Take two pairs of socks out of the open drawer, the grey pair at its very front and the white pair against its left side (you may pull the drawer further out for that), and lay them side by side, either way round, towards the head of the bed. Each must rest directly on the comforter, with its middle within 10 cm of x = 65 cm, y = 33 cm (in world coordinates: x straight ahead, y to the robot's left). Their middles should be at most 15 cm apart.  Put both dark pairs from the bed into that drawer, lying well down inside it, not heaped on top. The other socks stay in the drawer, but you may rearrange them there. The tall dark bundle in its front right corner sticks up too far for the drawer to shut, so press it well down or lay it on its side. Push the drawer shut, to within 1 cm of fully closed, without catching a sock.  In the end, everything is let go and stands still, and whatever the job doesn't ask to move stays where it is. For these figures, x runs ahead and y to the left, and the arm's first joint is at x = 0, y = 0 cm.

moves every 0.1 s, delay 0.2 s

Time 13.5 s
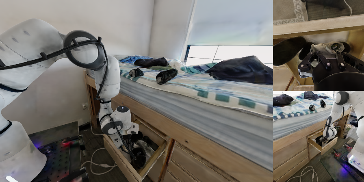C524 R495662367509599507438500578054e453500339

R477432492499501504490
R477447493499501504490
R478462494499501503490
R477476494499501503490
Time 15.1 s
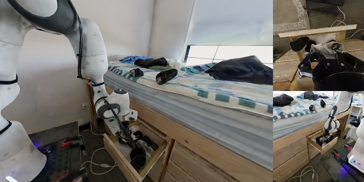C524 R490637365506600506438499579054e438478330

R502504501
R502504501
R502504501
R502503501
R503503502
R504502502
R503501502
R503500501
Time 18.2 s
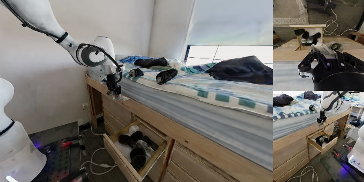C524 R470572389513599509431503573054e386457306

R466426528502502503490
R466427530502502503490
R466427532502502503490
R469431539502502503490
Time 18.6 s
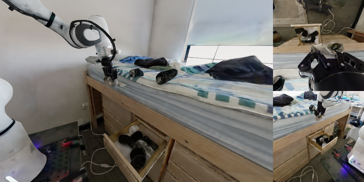C524 R464550397515598510433502574054e378458301

R472435546502502504490
R479451550502501504490
R486466553501501505490
R492478553501501505490
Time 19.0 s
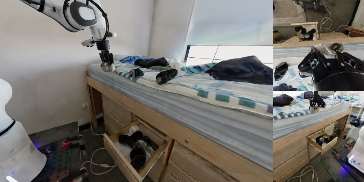C524 R457529407517598512435502576054e377458301

R495489542499501505490
R499494542499501504490
R502496544498501503490
R503497549
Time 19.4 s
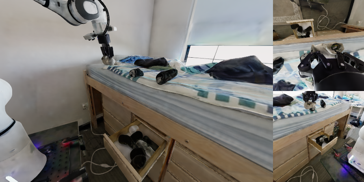C524 R456521420515598515436498577054e383458307

R501497541
R503500542499500502490
R504501544
R505501548499501502490
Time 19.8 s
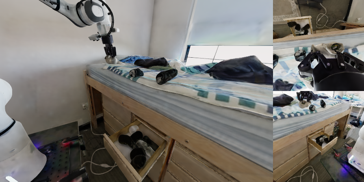C524 R458521432516598515437498578054e391458315

R502501541
R502502544499501502490
R502502546
R503501550500501502490
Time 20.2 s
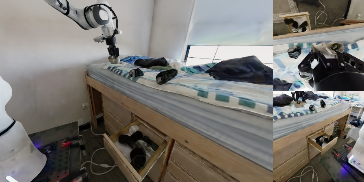C524 R462522443516597515438498579054e399460324

R500501542
R502504543
R503506544
R503507549499500502490
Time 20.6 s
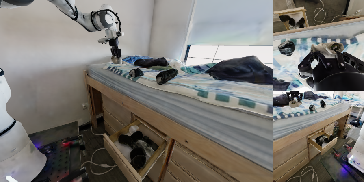C524 R465523455517597516440497580054e407464332

R502520542
R502533534
R500530522
R498526515
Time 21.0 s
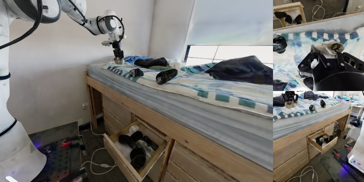C524 R468527466517597516440497580054e414470341

R496519511
R493516508
R492515506
R492511504500499499534
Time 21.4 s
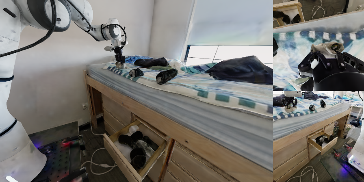C524 R469536469515598515440497580054e417474345

R491508502500499499534
R491506502500499500534
R491505501500499500526
R492504501500499500518
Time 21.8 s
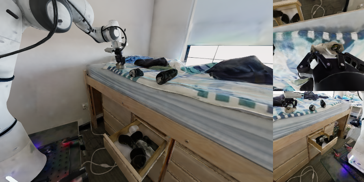C524 R470538470516597516440497580066e418474346

R492503501500499500509
R492502500
R494501499
R497499498
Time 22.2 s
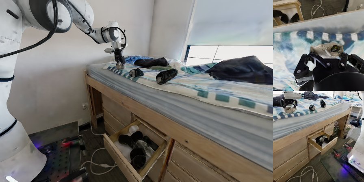C524 R469539471516597516440497580088e418474346

R499498497
R500498497
R500498497
R499498498
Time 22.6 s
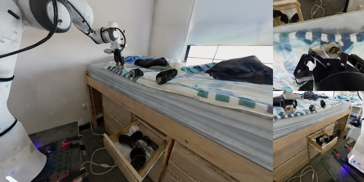C524 R468540471516597516440497580088e417474346

R498488498
R497477498
R495462497
R494450496
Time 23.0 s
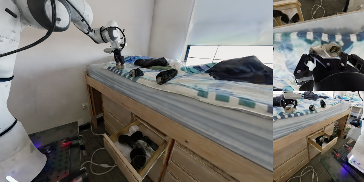C524 R468538470517597516440497580088e417473345

R493449496
R493454497499500503500
R495472500498499503500
R497487502498499504500
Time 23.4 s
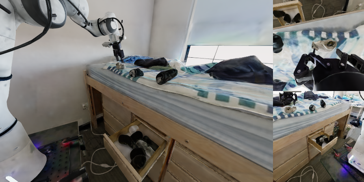C524 R467525469519597517441498580088e415472344

R498498503498498504500
R499502504498498504500
R500503504499498504500
R500503504499498504500
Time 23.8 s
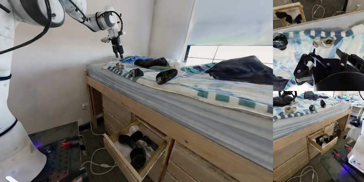C524 R466519468519597516441498581088e414471344

R501501505499498503500
R501498505
R501495505
R500494504
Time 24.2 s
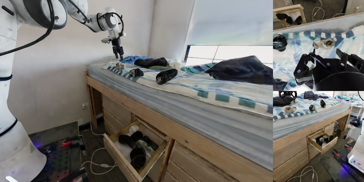C524 R466521468516598515441498580088e415472345

R499495502
R499497500
hold
hold
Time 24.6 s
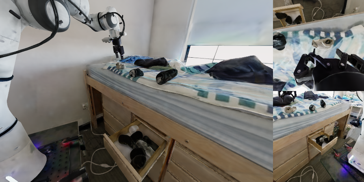C524 R466520469516598515440497580088e416474347

R499501499
R499501499
R500501498
R500502498
R500502498
R500502498
R501502498
R501501498
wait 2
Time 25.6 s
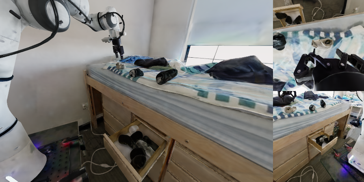C524 R466520469515598515440497580088e416474347

hold
hold
hold
hold
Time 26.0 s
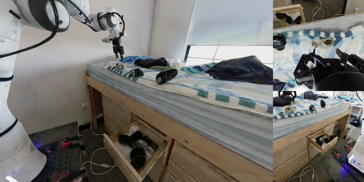C524 R466520469515598515440497580088e416473346

hold
R508499487500502500500
R517500475499503501500
R517500474499503502500
R520499469499503502500
R521500466499503503500
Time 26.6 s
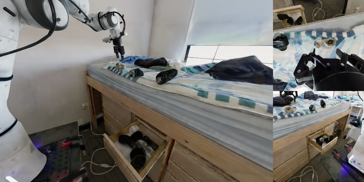C524 R469520465515598514442498581088e416472345

R523500462498503503500
R519500469499502502500
R520500467498502502500
R520501465498502503500
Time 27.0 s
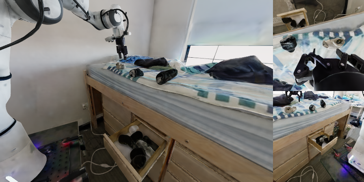C524 R476520456513598512445498584088e416470340

R523501461498503503500
R518500467498502503500
R519499465498502503500
R519499464497502503500
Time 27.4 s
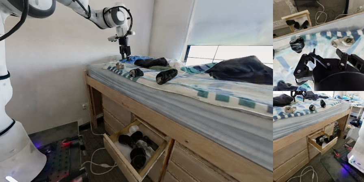C524 R483520446512599510448498586088e416468335

R521499460497503504500
R517499467498502503500
R518499466498502503500
R517499466497502503500
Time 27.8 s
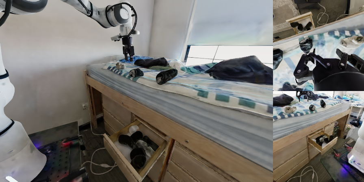C524 R490521436510599507452499588088e416466332

R516499467497502504500
R515498470498501504500
R510498478499500503500
R508498482499500503500
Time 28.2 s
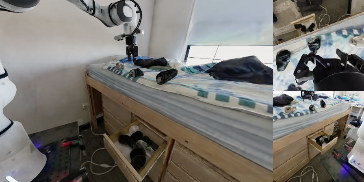C524 R496521427508600504455500589088e416465329

R505498485
R504498487499500502500
R504498488
R504498488499500502500
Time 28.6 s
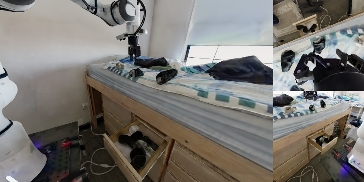C524 R499521421507600503456500590088e416465328

R503498489
R503497489
R503497490499500503500
R502497492
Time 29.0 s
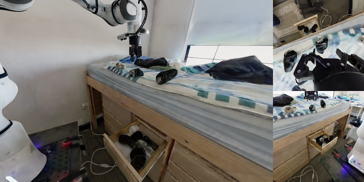C524 R501521419507600503457500590088e416465327

R500497495
R500496498
R499496499
R499496499
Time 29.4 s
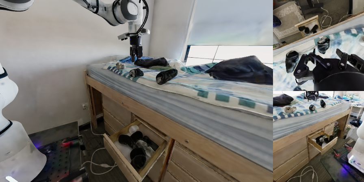C524 R502522416506600502458501591088e417465327

R499496499
R500496500
R501496501
R501497502
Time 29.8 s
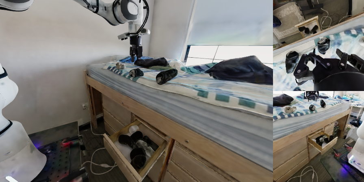C524 R502521416505600502458500591088e417465327

R500499503
R500501504
R501502503
R501502502
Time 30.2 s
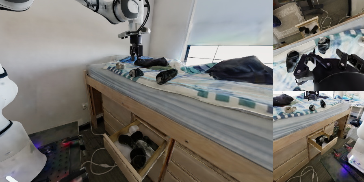C524 R502520415504600502457500590088e417465327

R502502502
R502502501
R502501501
hold
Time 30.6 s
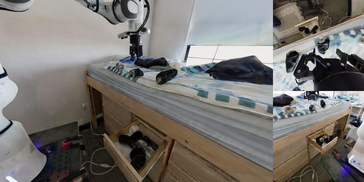C524 R501520416504600502457500590088e417465327

hold
hold
hold
hold
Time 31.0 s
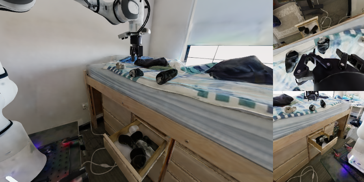C524 R502521416504600502457500590088e417465327

hold
R501512500500501499500
R503524500500502499500
R504535501500503499500
R505542501501503499500
R504540501501503499500
R503536500501503498500
R502531499501503498500
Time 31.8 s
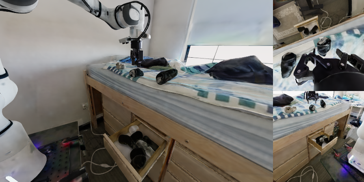C524 R503529417503600501458500591088e418466328

R501529499501502497500
R501520498501502497460
R501513498501502497460
R501507497501502497460
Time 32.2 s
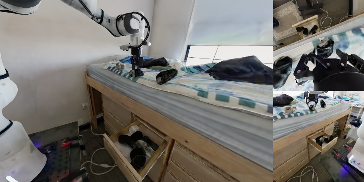C524 R503538417502600501458500591086e419466328

R501504497501502497460
R501503497501502497460
R500502496500501498460
R499501496500501498460
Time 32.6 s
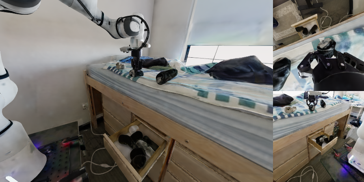C524 R504540418503600502459499591053e419466328

R499502496499501499460
R499502496499500499460
R499502496499500500460
R500502497
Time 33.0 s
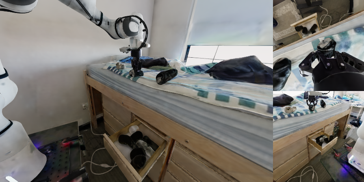C524 R504540418505600503460499592046e418466328

R500502497
R501502498
R501502498
R498489496
